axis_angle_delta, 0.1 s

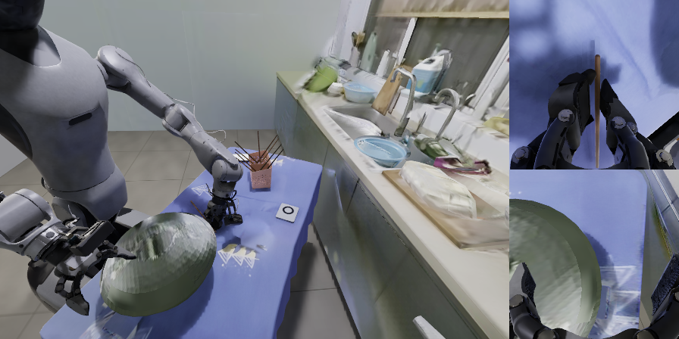R 451 -254 223, 79 9 -61, 13 -99 3, 121. L 434 113 9, -14 -42 -89, -48 -76 44, 4. Camera 829 -367 706, -32 76 -57, 92 39 0

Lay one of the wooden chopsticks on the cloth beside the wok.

left position: 0.0 0.0 0.0; rotation: 0.64 -0.07 0.76 0.1; gripper: 2.2
